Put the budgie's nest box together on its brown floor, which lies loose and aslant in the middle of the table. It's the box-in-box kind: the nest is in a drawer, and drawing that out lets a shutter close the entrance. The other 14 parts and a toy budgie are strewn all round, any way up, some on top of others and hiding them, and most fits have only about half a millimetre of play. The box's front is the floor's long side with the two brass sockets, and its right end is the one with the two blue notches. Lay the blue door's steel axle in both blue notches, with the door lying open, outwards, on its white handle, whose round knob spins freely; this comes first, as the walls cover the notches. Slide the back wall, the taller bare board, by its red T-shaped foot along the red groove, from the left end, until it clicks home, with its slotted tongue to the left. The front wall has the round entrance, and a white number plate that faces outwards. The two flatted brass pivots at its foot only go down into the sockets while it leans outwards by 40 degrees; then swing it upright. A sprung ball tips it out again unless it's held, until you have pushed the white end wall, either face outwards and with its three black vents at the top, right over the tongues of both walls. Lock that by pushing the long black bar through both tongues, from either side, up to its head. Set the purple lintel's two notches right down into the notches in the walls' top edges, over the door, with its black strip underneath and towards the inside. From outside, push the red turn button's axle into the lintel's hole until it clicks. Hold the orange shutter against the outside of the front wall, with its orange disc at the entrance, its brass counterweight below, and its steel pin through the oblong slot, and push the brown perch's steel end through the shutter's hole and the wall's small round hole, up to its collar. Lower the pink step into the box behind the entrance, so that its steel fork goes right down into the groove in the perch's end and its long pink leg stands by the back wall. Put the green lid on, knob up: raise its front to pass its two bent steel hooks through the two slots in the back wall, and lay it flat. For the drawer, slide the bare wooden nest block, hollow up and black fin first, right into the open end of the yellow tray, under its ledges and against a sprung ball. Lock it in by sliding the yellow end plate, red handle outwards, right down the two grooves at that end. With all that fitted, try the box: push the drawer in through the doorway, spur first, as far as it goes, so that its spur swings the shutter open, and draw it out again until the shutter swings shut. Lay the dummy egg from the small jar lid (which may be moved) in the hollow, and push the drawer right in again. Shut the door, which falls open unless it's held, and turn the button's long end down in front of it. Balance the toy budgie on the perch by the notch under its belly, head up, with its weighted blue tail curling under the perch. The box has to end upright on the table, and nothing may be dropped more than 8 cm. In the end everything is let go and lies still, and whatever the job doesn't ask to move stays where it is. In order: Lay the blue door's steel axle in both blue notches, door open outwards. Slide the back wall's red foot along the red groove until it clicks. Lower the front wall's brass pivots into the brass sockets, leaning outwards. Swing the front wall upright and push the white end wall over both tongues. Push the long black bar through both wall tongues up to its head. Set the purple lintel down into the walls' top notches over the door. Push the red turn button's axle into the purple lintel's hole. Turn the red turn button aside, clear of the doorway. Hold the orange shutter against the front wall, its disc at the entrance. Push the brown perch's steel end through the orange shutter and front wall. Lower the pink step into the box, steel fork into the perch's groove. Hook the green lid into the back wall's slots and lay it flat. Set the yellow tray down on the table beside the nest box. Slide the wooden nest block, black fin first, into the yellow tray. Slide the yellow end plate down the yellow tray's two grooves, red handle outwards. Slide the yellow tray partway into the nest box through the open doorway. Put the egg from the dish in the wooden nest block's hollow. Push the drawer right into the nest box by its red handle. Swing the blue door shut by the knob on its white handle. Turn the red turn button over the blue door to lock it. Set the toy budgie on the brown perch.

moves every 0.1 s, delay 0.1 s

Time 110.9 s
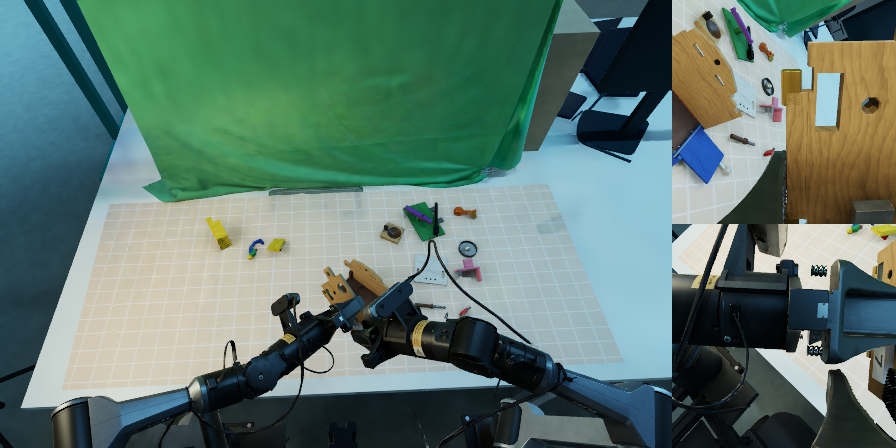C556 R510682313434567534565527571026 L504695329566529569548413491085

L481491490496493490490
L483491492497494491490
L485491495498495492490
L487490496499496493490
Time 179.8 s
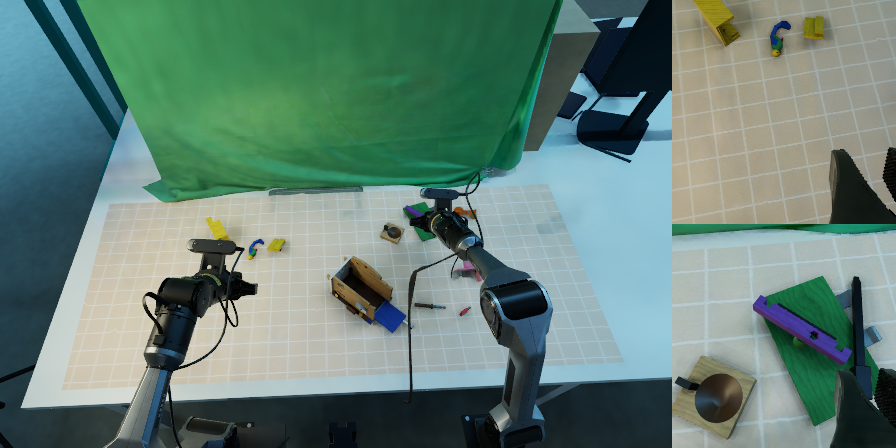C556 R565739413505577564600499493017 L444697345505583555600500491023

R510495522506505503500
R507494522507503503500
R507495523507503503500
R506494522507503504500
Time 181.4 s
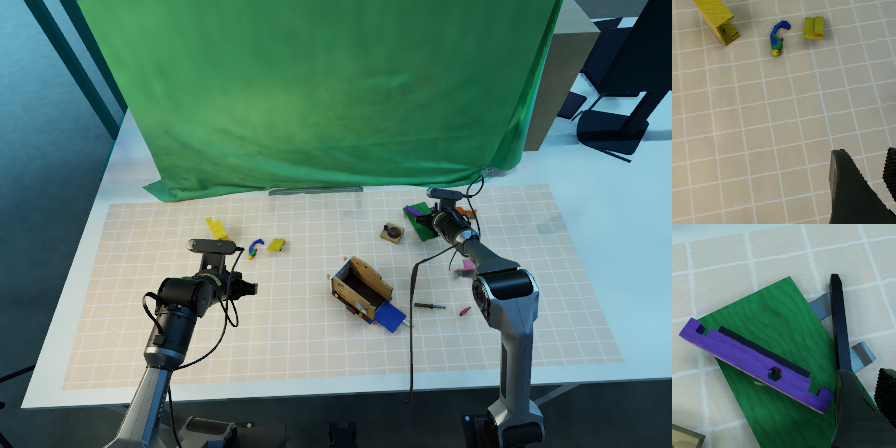C556 R571750420511579561599498485017 L444697345505583555600500491023

R498484512507500503500
R499489508505500502500
R499493504503500501500
R500495502
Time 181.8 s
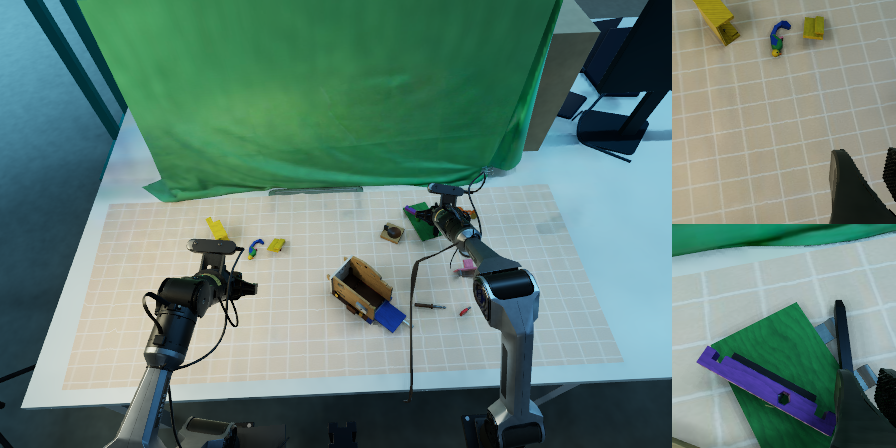C556 R571748423508576565599502485017 L444697345505583555600500491023

R500496501
R500497500
hold
hold
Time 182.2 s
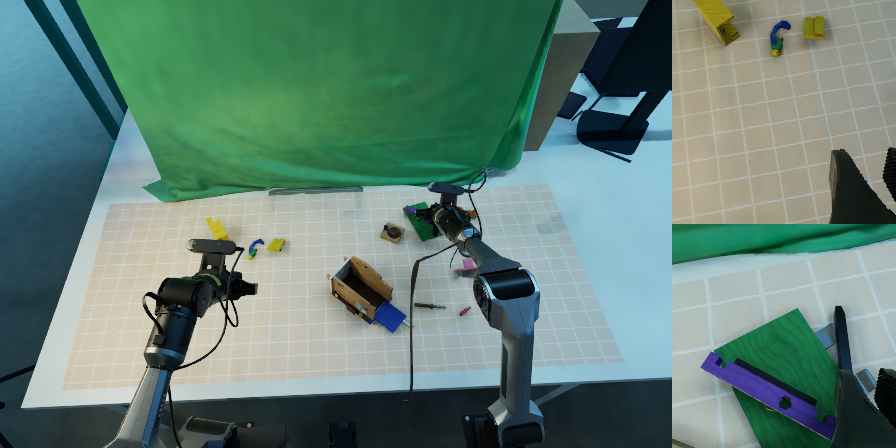C556 R571746423508575566599502485017 L444697345505583555600500491023

hold
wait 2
R501507504501501501505
R502512509502501502505
R502517513502501502500
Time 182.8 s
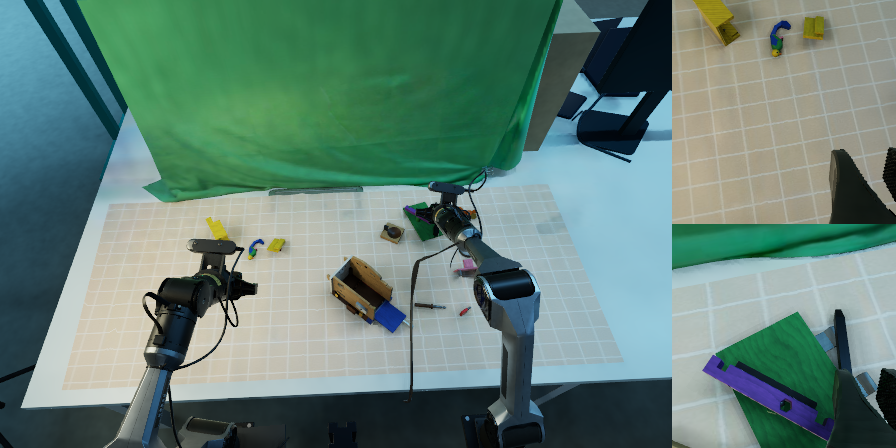C556 R571746424508574567599503485020 L444697345505583555600500491023

R502519513
R501516509
R501513508
R501511507
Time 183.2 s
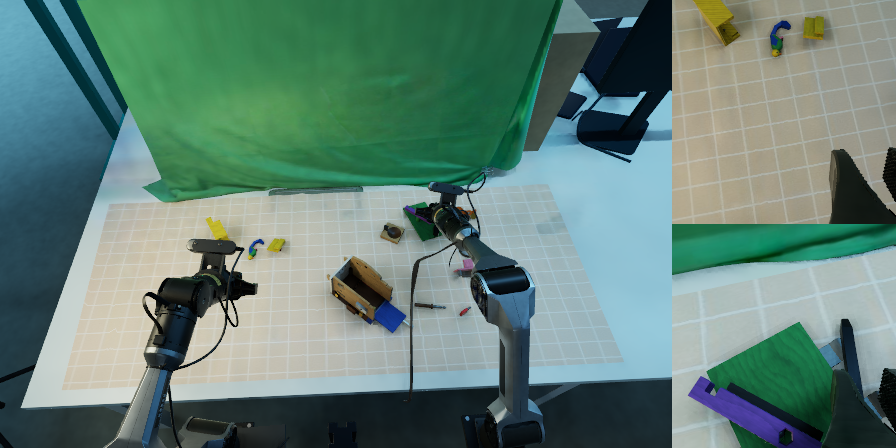C556 R571750428508573568599505484021 L444697345505583555600500491023

R501511507
R501511505
R501512505
R500512505
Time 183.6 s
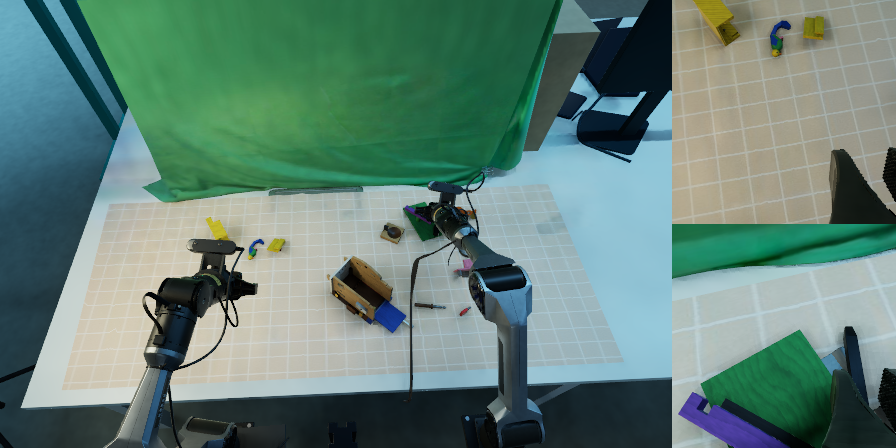C556 R572752430508573568599505484021 L444697345505583555600500491023

R500511504
R500508502
R500506501
R500506500
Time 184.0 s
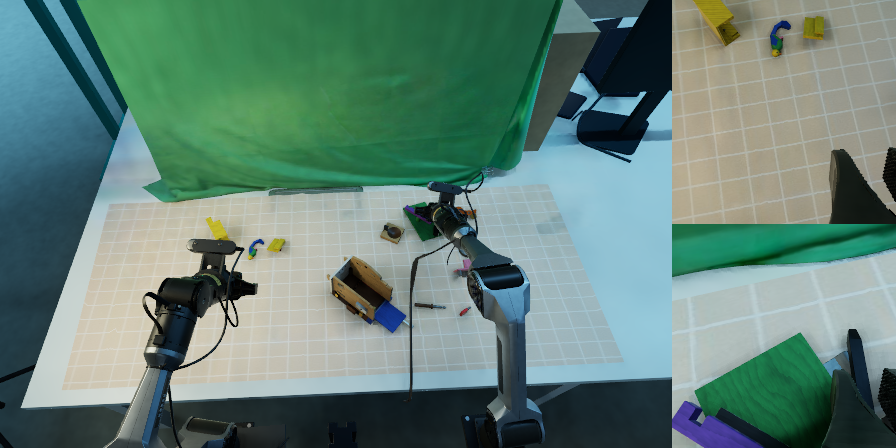C556 R572754431508573568599505484021 L444697345505583555600500491023

R500506500
R500506500
R500505500
R500503500
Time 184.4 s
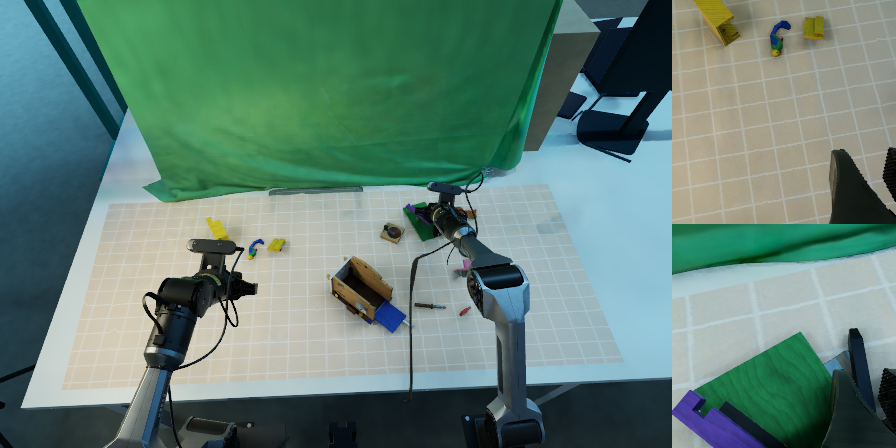C556 R572755431508573568599505484021 L444697345505583555600500491023

hold
hold
hold
hold
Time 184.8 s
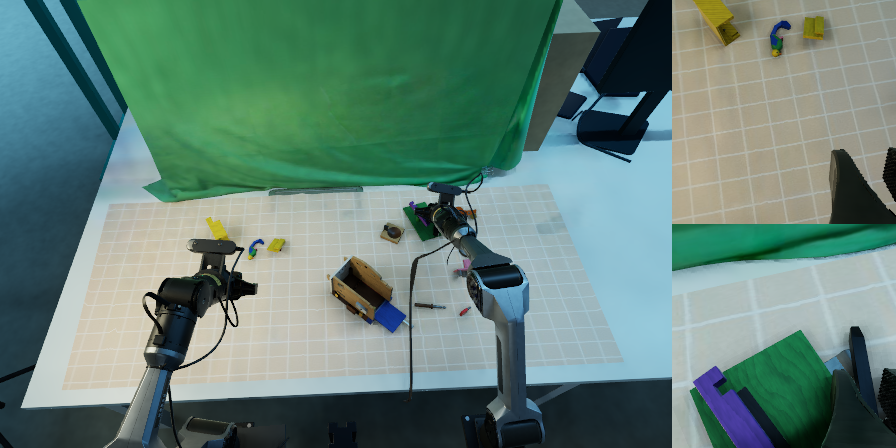C556 R572755431508574567599505484021 L444697345505583555600500491023

R500500499500500501480
R500500499500500501480
R500500500500500500493
R500500499500500500494
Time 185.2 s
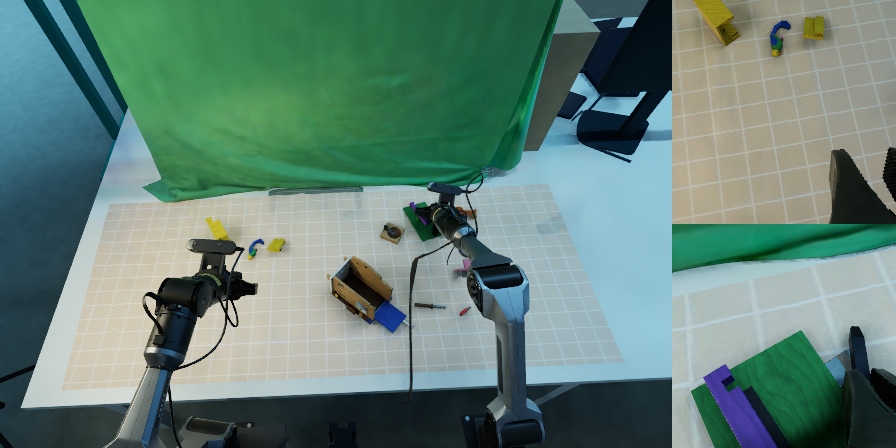C556 R572755431507574567599505484007 L444697345505583555600500491023

R500500499500500500494
R500500499500500500494
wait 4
R501492499 L506501504502499497510
R501483498 L513501507504497494510
